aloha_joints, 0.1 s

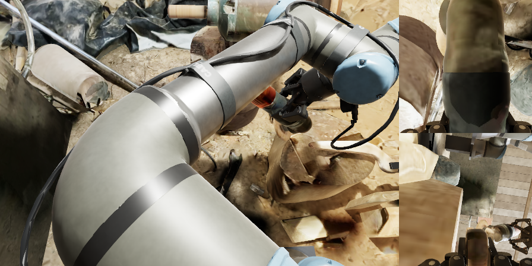R joints -145 -154 -64 -142 127 82, 297 -619 212, 2 100 -1, -15 1 99, 23. L joints -135 -120 -73 -92 114 56, 423 -225 385, 11 43 -90, -97 25 0, 53. Camera 79 4 942, 44 -2 -90, -4 -100 1
[-2.360, -2.089, -1.276, -1.599, 1.990, 0.977, 0.61, -2.531, -2.684, -1.111, -2.470, 2.223, 1.427, 0.26]

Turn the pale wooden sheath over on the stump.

[-2.360, -2.089, -1.276, -1.599, 1.990, 0.977, 0.15, -2.528, -2.697, -1.114, -2.453, 2.207, 1.577, 0.00]
